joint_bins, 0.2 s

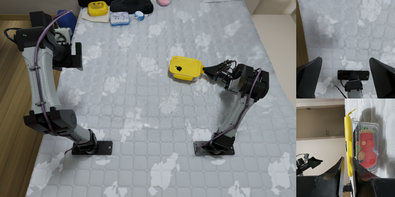R joints -23 131 59 56 -69 75, 458 -320 75, 69 72 -10, -5 -8 -100, 14. L joints 12 88 112 -88 4 10, 279 363 313, 46 2 -89, 2 -100 -1, 87. Camera -169 36 889, 46 -1 -89, 0 -100 1

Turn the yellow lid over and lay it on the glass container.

118 128 133 116 119 121 40 128 128 128 128 128 128 255
